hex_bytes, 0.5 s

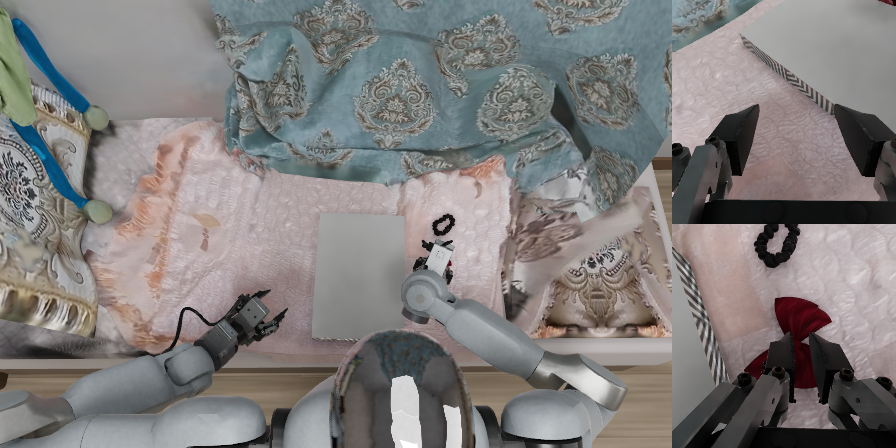R 235 1357 473, 24 83 50, 90 0 -44, 15. L -156 1286 355, 51 58 63, 70 15 -70, 59. Camera 1427, -1 92 39, 100 1 0

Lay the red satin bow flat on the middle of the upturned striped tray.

73E7CC95C74C65A93469B800800800800800800637
